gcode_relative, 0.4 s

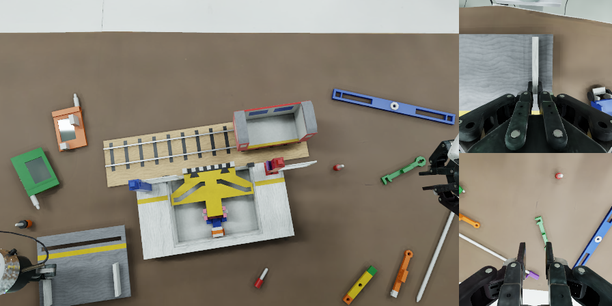R 495 -383 259, 0 0 -100, 99 14 0, 23. L 273 462 44, -24 -3 -97, -14 99 1, 9. Camera 454 15 873, 15 -1 -99, 0 -100 1

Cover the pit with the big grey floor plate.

T1 G91 G1 X0.0 Y0.0 Z0.0 A0.0 B0.0 C0.0 S23.2
T2 G91 G1 X-7.2 Y-91.3 Z40.8 A-0.3 B1.2 C-0.1 S0.3
